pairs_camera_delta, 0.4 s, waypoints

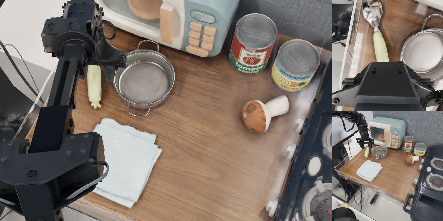R -109 -61 809, 1 40 91, 100 9 -5, 34. Camera 770, 0 -40 -91

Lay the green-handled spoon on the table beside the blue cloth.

position x=-4 y=-19 z=+13 rotation rx=+0.7 ry=-3.1 rz=-5.7 grip=-3
